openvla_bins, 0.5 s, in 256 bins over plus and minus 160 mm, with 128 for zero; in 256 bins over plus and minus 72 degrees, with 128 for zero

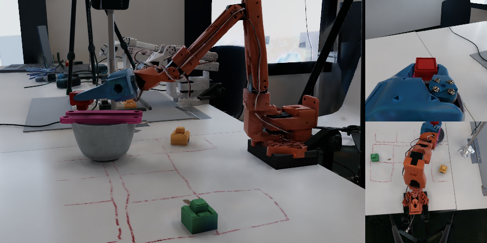R -166 -44 669, -97 23 7, 2 -21 98, 30. Camera 233, 0 -97 -25

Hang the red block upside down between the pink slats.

127 137 131 128 128 128 0
